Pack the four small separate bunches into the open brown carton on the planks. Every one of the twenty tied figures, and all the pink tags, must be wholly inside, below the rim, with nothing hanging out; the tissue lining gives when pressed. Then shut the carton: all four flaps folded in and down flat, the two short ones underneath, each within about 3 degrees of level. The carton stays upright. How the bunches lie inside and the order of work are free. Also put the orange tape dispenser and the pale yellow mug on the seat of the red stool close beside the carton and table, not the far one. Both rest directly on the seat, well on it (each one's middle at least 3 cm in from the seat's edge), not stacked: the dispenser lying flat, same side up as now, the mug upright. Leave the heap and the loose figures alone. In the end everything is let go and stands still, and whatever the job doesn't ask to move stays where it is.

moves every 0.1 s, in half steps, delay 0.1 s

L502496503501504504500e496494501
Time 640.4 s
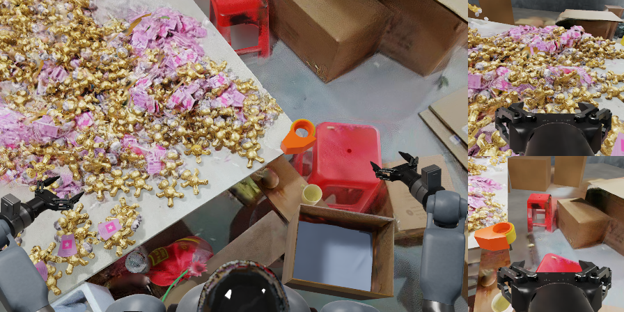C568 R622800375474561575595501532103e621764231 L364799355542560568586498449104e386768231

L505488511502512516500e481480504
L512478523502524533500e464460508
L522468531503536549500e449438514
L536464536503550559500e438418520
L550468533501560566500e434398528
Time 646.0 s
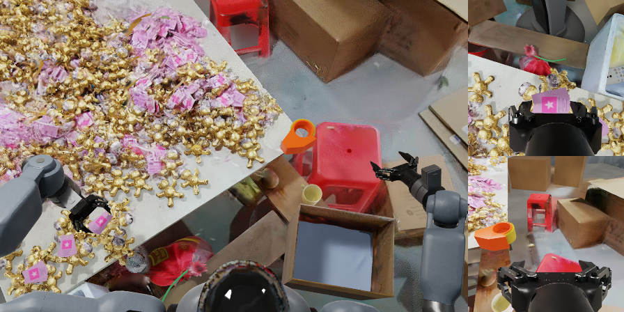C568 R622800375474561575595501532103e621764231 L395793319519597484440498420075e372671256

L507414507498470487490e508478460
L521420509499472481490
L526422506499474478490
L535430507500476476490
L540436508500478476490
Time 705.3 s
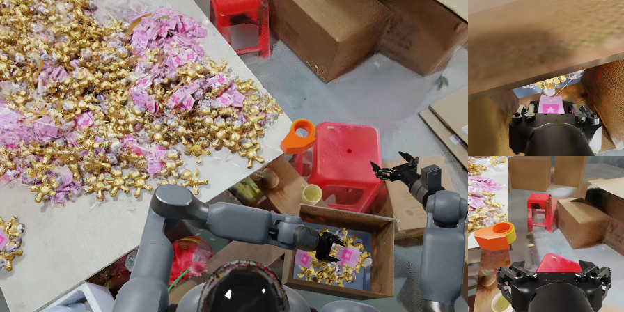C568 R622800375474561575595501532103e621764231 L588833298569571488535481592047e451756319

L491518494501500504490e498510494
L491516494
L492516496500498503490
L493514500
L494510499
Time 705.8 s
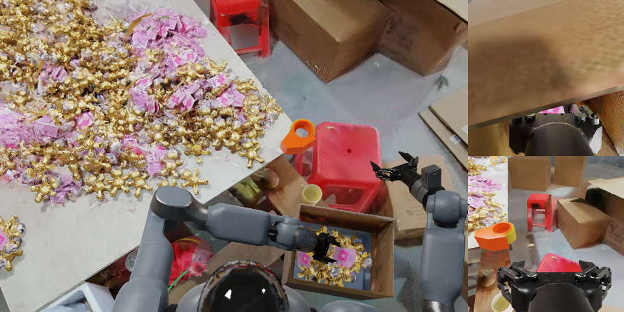C568 R622800375474561575595501532103e621764231 L586837298567573489535482592047e450757318

L496506498
L498504497
L498504497
L498504497
L498504497
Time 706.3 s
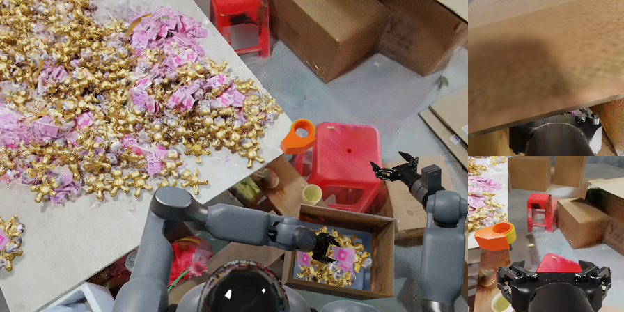C568 R622800375474561575595501532103e621764231 L586838299567574489534482592047e450757318

L499502496
hold
hold
hold
hold
L500500500501500502537
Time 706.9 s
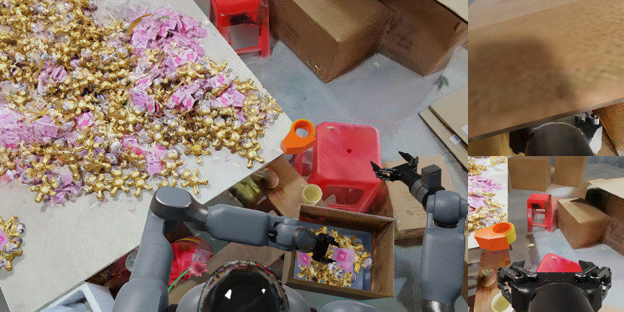C568 R622800375474561575595501532103e621764231 L585838298567574489534482592047e450758318

L500500500501500502537
L502498499500500500533
L502500499500500500514
hold
hold
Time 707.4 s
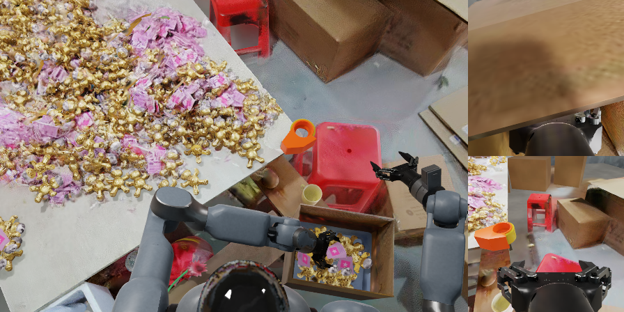C568 R622800375474561575595501532103e621764231 L585838298566574489535482592083e450758318

hold
hold
L494462502492494496500
L490424503484488492500
L474398509483486490500
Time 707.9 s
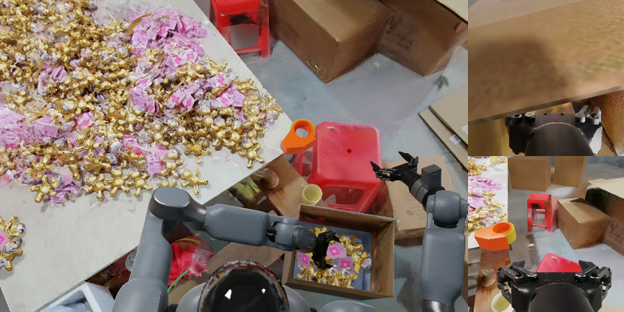C568 R622800375474561575595501532103e621764231 L585834298568573488532486594083e447757318

L462392505483488490500
L444404508487490492500
L434418508491492494500e418450512
L433438506493494497500e427440515
L440452506497496500500
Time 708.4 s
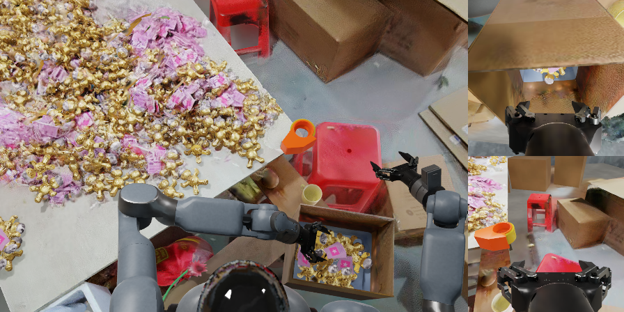C568 R622800375474561575595501532103e621764231 L572812301573567487521497598083e429751319

L442460502497496500500
L443458506497494500500e444446504
L443458506497494502500e449432507
L441462508498496504500
L455472503500496503500
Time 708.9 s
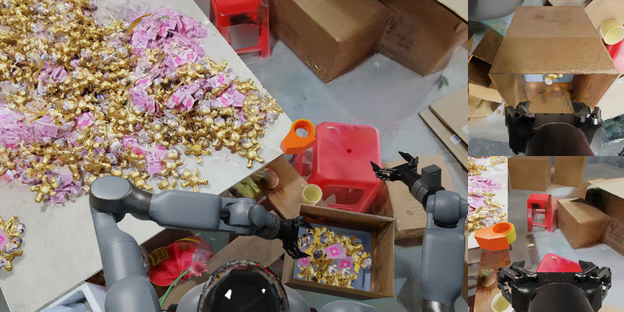C568 R622800375474561575595501532103e621764231 L557802302572568488516500599083e415738320

L472480503e479450505
L483484500500498500500e492442513
L482490506
L484492502
L486492500500498503500e495462506
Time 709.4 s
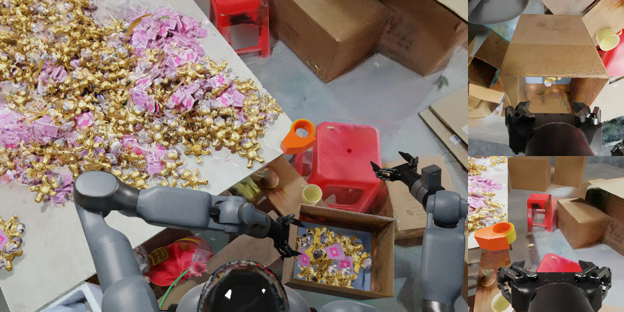C568 R622800375474561575595501532103e621764231 L551798303572569490514501599083e410728320

L486492500e499452508
L488490501
L493496500
hold
hold
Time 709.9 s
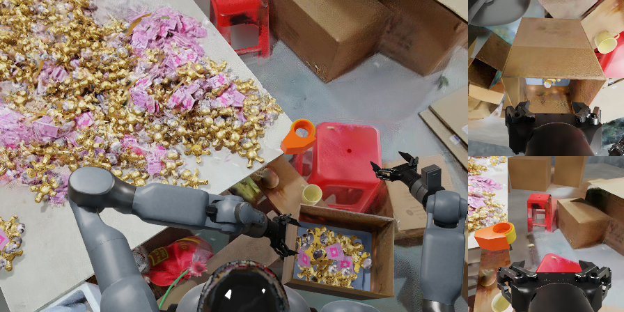C568 R622800375474561575595501532103e621764231 L548797303571570490513501599083e409722321

hold
hold
hold
hold
hold
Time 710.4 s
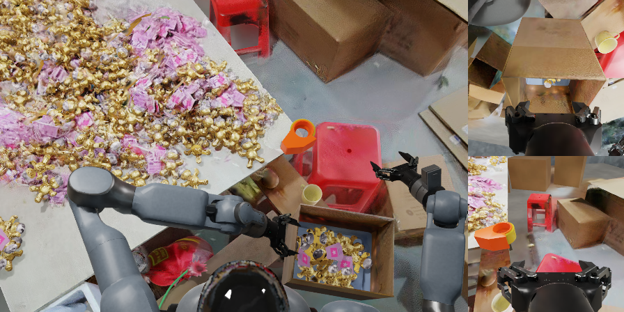C568 R622800375474561575595501532103e621764231 L548797303571570490513501599083e408722321

hold
hold
hold
hold
hold
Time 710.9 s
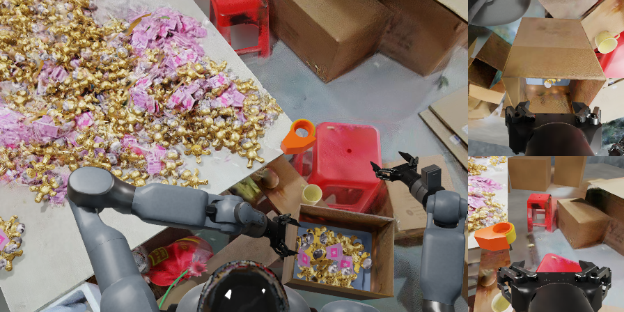C568 R622800375474561575595501532103e621764231 L548797303571570490513501599083e408722321

hold
hold
hold
hold
hold
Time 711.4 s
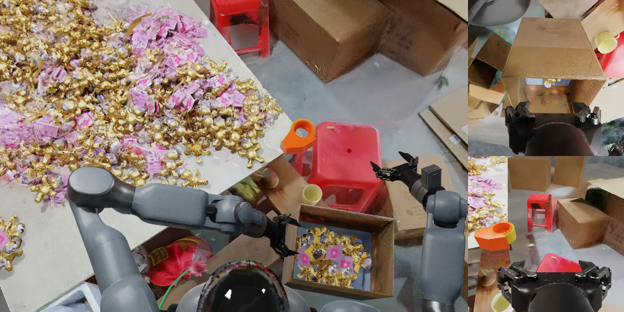C568 R622800375474561575595501532103e621764231 L548797303571570490513501599083e408722320

hold
L496500508500498500500e495500496
L483504532498490501500e480496490
L463508568498478501500e463494480
L439512607500466503500e444490466
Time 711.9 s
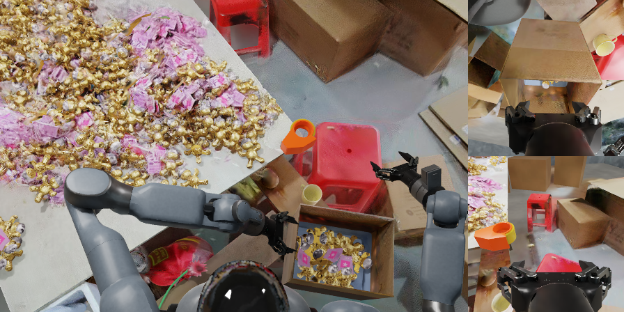C568 R622800375474561575595501532103e621764231 L547797305571570491511502599083e407722320

L412516635498456504500e430486454
L384516654498446504500e420482439
L349516667498438504500e412480422
L313516671500432503500e408480406
L275514666501424504500e410478392
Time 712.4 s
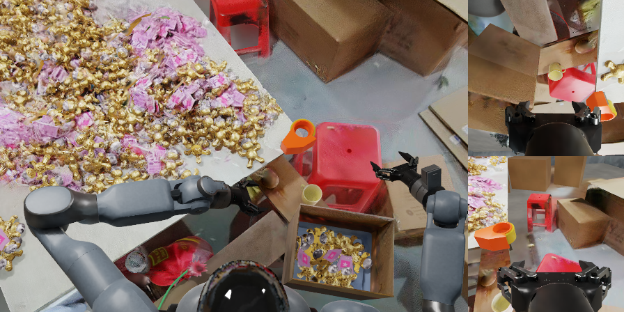C568 R622800375474561575595501532103e621764231 L517801344566572523463503593083e386718303

L237512651499418506500e415478379
L207506626500416503500e424478363
L178502593500414503500e434478350
L159500550500412503500e450480344
L296498518500448503500e475490407
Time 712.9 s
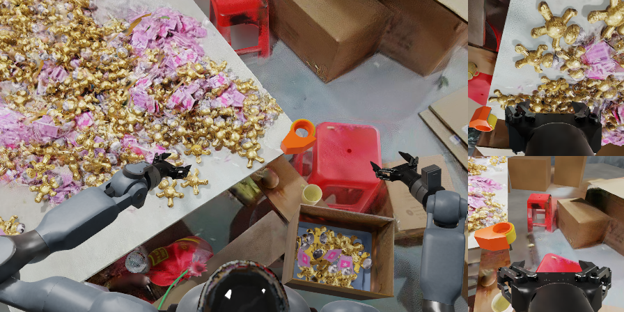C568 R622800375474561575595501532103e621764231 L445802376531573561410502543083e367712270

L294500487500446503500e484492406
L225494456500426500500e487490369
L286500459500446503500e493490401
L308498438500450500500e502494407
L261494393500432497500e512496376
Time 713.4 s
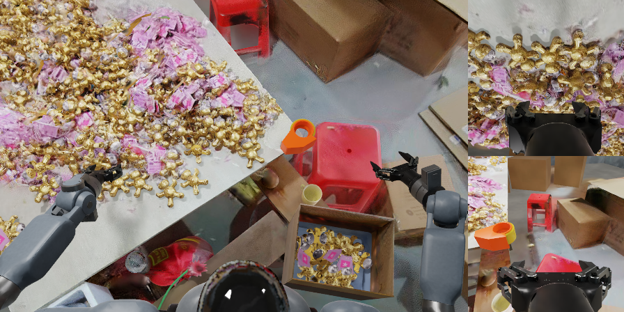C568 R622800375474561575595501532103e621764231 L388802370496574568400501492083e363709241

L311500411498448501500e511498406
L347500403500454500500e518498418
L319498357500440497500e529498396
L287506306497428500500e542498376
L337504321499440498500e543502398
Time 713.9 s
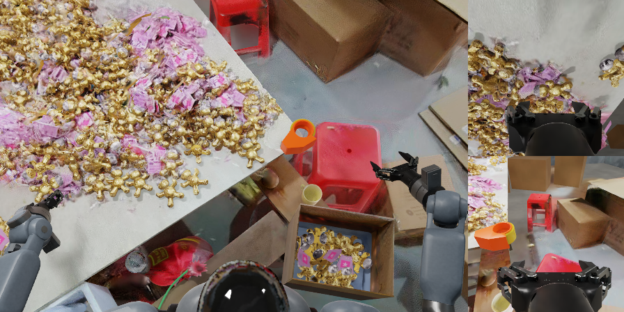C568 R622800375474561575595501532103e621764231 L337801339463574556418502442083e368709215

L378506336499450496500e541502416
L409506359500458497500e537502434
L437504395499468498500e528502453
L469504439499482498500e515502477
L488502479500494500500e506500491
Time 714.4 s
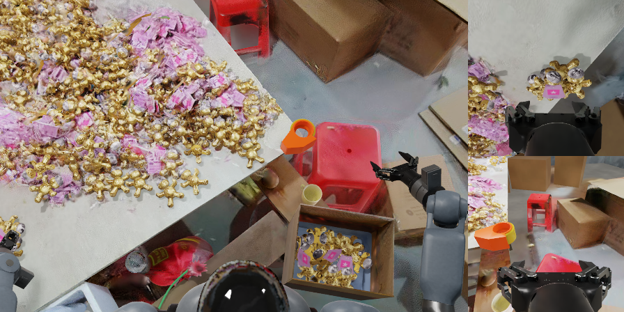C568 R622800375474561575595501532103e621764231 L312803305446575538446504416083e376709197

L497500495
hold
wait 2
L493514507494498492500
L489528515487496485500
L477534524482496481500
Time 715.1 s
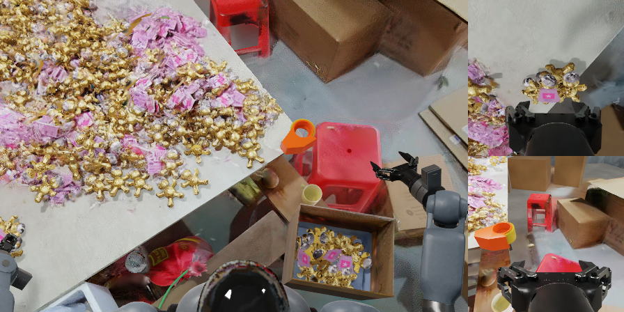C568 R622800375474561575595501532103e621764231 L311805303448578535448504415083e376709197

L472540523482496478500
L474522511489496488500
L475520503490496490500
L482530503490498485500
L480528510492500486500
